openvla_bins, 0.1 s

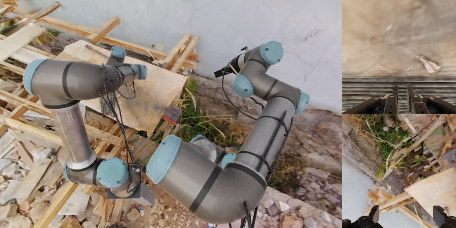R 254 -206 882, -24 -3 97, -89 39 -21, 87. L -389 -170 1196, -37 51 77, 14 85 -50, 18. Camera 965, -2 -51 -86

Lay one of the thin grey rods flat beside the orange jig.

128 128 128 128 128 128 255 128 129 129 128 128 128 51
